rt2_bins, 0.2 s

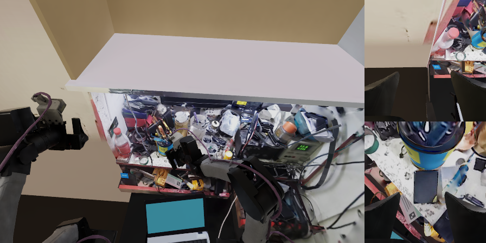R 368 -5 58, 57 57 -59, 71 -71 0, 74. L 268 351 326, 84 0 -54, 0 -100 1, 87. Camera -80 -44 823, 67 2 -74, 6 -100 3

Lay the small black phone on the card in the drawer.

0 128 128 127 128 129 129 37 128 128 128 128 128 128 0
